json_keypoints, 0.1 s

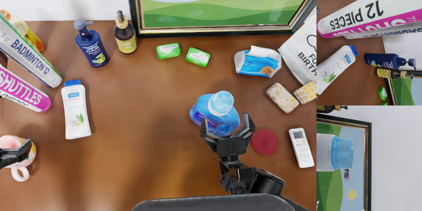R 309 -144 186, 96 12 26, 11 -99 4, 107. L 258 425 196, 74 -33 -59, -40 -92 1, 107. Camera 154 43 827, 26 0 -97, -1 -100 0
{"right": {"points": [193.5, -157.7, 155.0, 301.7, -81.0, 183.5, 315.5, -206.8, 188.4]}, "left": {"points": [169.3, 464.0, 267.6, 232.2, 366.5, 197.3, 282.8, 482.5, 195.6]}}

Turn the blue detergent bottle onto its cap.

{"right": {"points": [168.4, -202.4, 160.3, 259.2, -103.6, 180.1, 300.1, -223.3, 185.2]}}
